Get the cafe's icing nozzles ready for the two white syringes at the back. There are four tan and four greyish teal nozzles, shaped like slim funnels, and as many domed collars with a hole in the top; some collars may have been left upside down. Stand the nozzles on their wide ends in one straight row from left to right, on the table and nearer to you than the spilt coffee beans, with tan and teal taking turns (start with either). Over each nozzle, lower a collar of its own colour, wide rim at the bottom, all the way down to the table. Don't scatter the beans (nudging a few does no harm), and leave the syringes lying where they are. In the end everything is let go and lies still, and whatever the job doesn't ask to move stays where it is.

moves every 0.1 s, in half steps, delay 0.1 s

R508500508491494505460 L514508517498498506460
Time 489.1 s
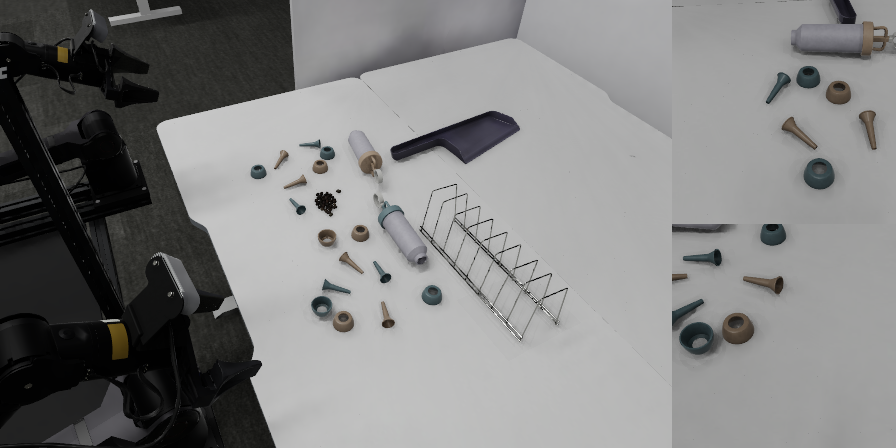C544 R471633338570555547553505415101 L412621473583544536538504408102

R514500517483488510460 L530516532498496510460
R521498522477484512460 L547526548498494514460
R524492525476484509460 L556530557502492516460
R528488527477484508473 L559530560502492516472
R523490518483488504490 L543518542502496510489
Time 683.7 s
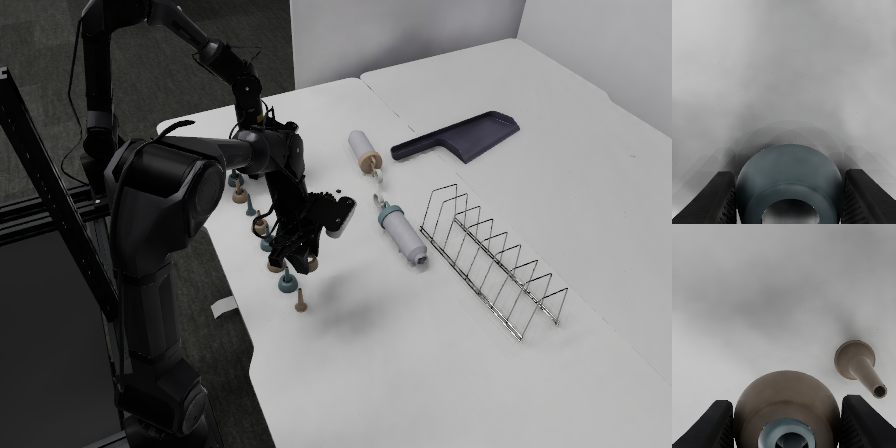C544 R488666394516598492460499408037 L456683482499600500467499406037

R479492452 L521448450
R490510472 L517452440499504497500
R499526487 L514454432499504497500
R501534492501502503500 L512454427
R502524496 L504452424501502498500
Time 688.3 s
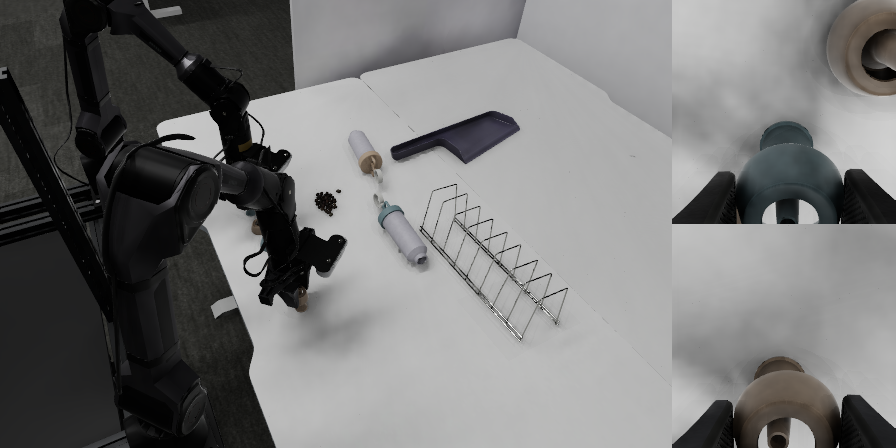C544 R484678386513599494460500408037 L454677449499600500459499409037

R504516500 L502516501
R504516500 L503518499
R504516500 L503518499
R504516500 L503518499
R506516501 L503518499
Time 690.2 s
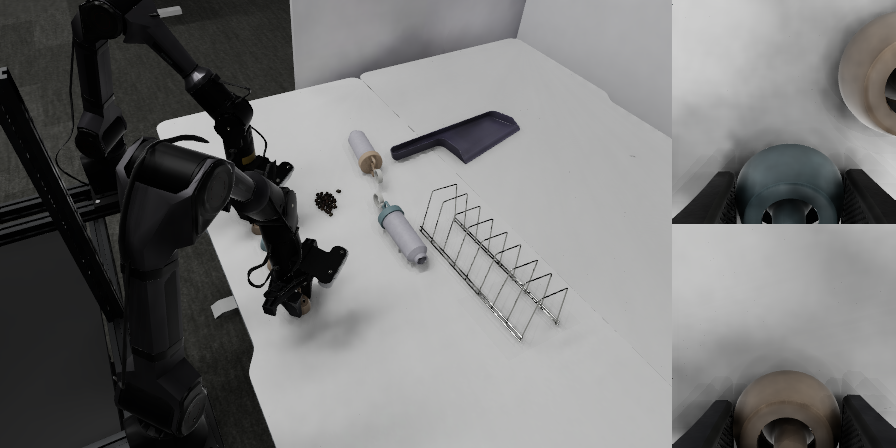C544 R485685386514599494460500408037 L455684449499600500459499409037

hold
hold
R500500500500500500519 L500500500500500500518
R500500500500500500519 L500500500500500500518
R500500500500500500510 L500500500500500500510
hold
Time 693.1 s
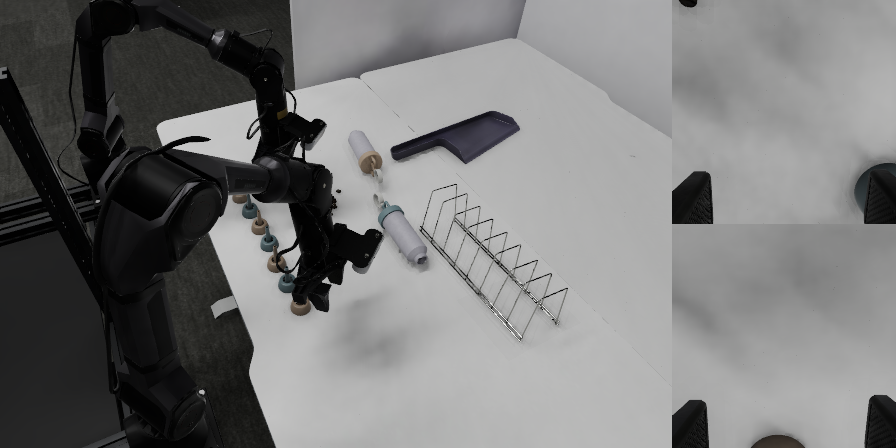C544 R498669380515599492460498408055 L472666458500600498460498408054

R498486504 L499496508
R498486504 L499496508
R498486504 L499496508
R498490504 L499496508
R499494502 L499496508
L498496506
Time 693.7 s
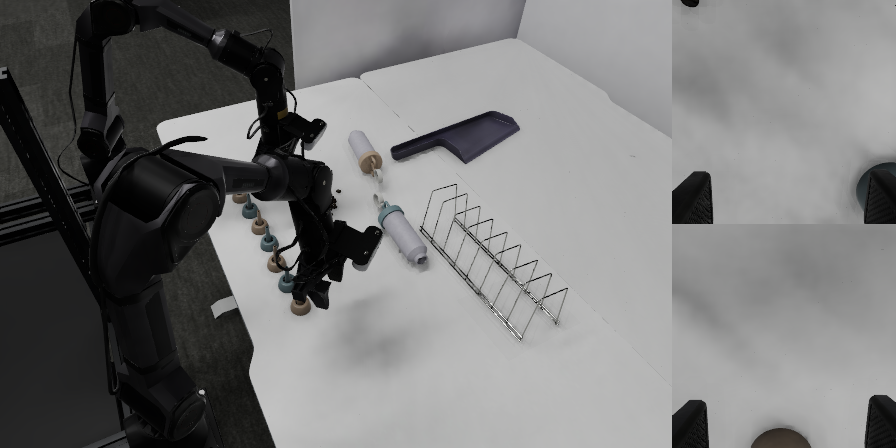C544 R498667380514599493460499408055 L472666458500600498460498409054

L498498504
hold
hold
hold
hold
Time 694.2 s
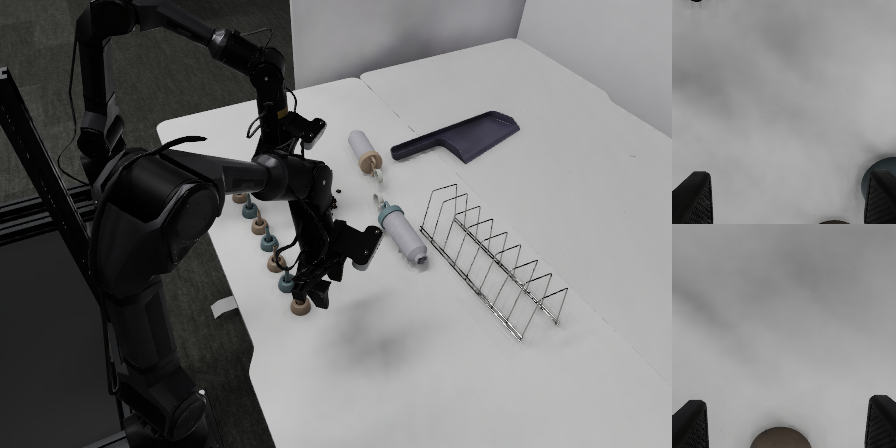C544 R498667380514599493460499408055 L472666459500600499459499409054

hold
hold
hold
hold
hold
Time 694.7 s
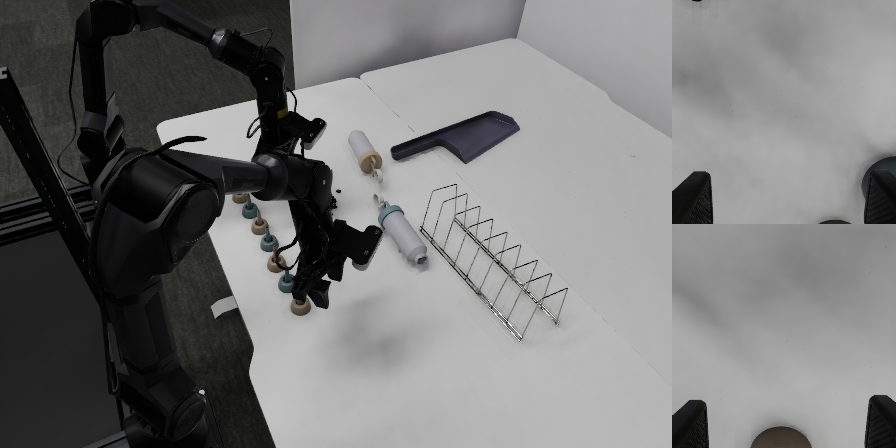C544 R498667380514599493460499408055 L472666459500600499459499409054

hold
hold
hold
hold
hold
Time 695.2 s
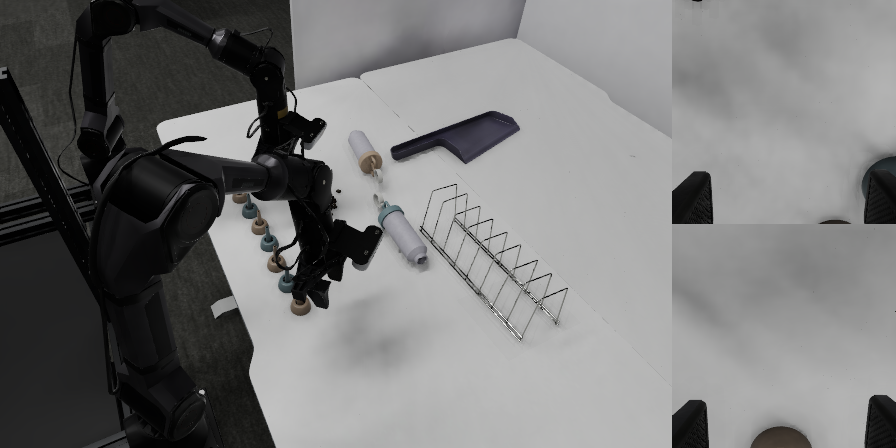C544 R498667380514599493460499408055 L472666459500600499459499409054

done
